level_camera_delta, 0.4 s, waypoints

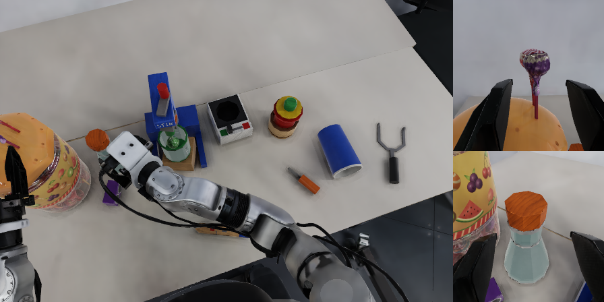R -224 562 246, -76 27 59, 61 2 79, 61. L -337 410 167, -16 -31 94, 99 -2 16, 43. Camera 680, 0 92 40, 100 0 0

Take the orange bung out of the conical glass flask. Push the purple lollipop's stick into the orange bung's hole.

R496495498502499501501 L500500500500500500501
